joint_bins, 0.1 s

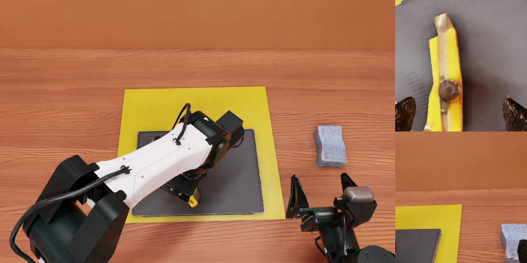R joints 2 1 0 -5 -4 5, 243 -233 187, 99 9 -8, 8 -99 -8, 96. L joints -43 117 86 -67 -17 -111, 292 52 70, 11 30 -95, 92 -38 -2, 77. Camera 52 1 753, 47 1 -88, 1 -100 -1

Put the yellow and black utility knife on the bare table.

128 128 128 128 128 128 254 128 126 124 131 129 129 202
